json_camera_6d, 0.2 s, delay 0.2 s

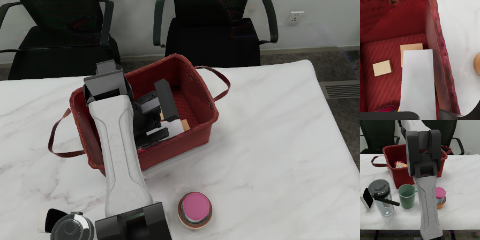R -99 35 677, 40 25 88, 27 88 -38, 67. Camera 765, -1 -47 -88
{"arm": {"position": [-0.099, 0.035, 0.677], "rotation": [0.877, -0.391, -0.281, 0.274, 0.885, -0.377], "gripper": 0.067}}

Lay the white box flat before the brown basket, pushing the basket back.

{"arm": {"position": [-0.103, 0.036, 0.689], "rotation": [0.868, -0.402, -0.291, 0.276, 0.879, -0.389], "gripper": 0.067}}
